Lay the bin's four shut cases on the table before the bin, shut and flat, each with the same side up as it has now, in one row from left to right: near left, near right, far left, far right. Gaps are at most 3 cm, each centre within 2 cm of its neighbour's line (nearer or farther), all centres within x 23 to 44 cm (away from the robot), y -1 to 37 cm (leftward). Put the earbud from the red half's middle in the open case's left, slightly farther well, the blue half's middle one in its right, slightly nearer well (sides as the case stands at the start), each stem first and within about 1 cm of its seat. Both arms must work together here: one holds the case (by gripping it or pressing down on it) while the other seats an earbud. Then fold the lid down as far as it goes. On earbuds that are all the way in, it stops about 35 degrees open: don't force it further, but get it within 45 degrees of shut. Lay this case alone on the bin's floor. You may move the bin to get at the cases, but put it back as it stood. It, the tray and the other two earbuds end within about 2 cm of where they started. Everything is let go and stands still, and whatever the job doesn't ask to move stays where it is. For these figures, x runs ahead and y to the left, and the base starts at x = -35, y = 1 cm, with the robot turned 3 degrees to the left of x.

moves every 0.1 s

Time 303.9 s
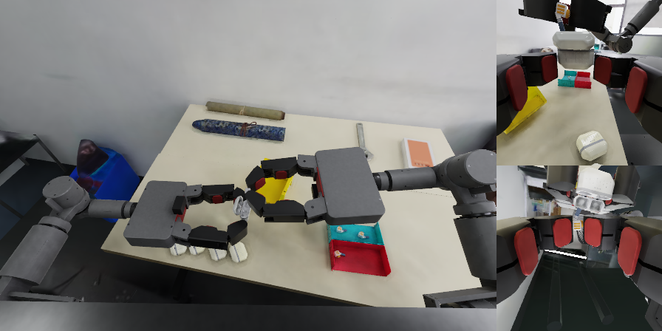C548 R493617335401514500501511401003e607625271 L493635329600500494494500400035e380627268 E500548

R511496500
R521494500500500498498
R528493500500500497498
R531502499499501490498
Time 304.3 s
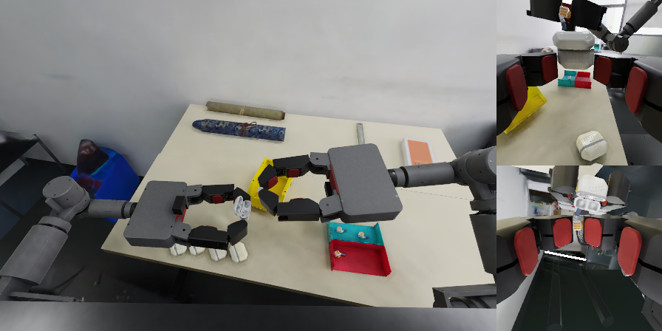C548 R502616335402519500502510401003e612623272 L493635329600500494494500400035e380627269 E500548

R532512498498501484498
R532519498498502479498
R532522498498502476498
R532522497499502475498
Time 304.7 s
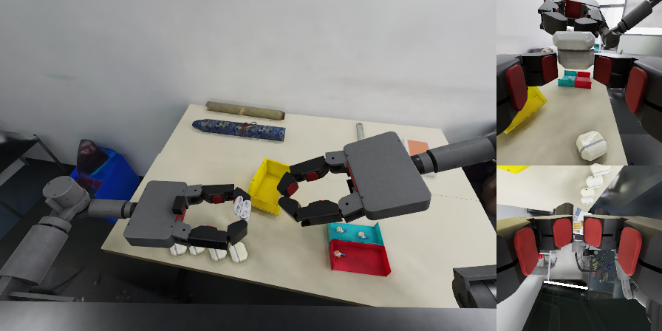C548 R515623333412547501502506400003e621615280 L493635329600500494494500400035e380627268 E500548

R533522498499502475498
R532523498498502476498
R532523498498502476498
R531523497498502475498
